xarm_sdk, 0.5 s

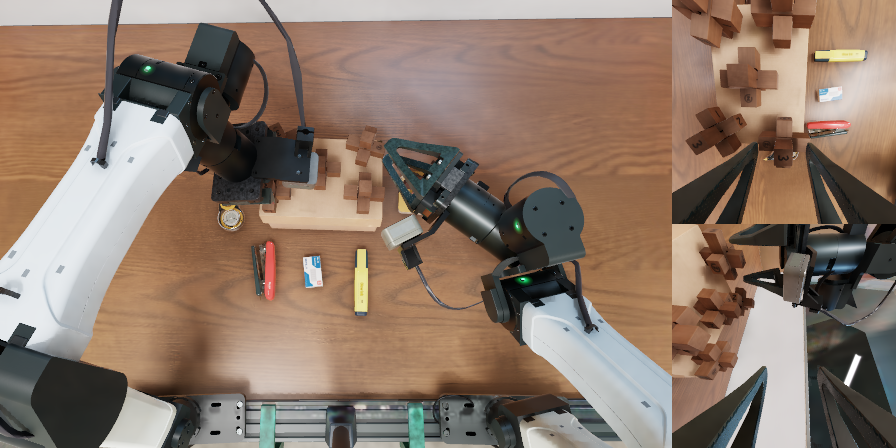R 348 -64 252, 62 78 1, -9 6 99, 52. L 343 106 167, 1 -26 -97, -100 4 -2, 51. Camera 145 4 705, 25 1 -97, 0 -100 -1
right.set_servo_cartesian([347.8, -64.2, 252.1, 89.6, 6.1, 141.6])
right.set_gripper_position(489)
left.set_servo_cartesian([343.5, 105.9, 167.0, -178.7, -14.9, -92.7])
left.set_gripper_position(477)

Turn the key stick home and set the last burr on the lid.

right.set_servo_cartesian([347.8, -64.2, 252.4, 89.6, 6.1, 141.6])
right.set_gripper_position(490)
left.set_servo_cartesian([326.1, 114.8, 234.5, -170.3, -17.3, -87.5])
left.set_gripper_position(492)
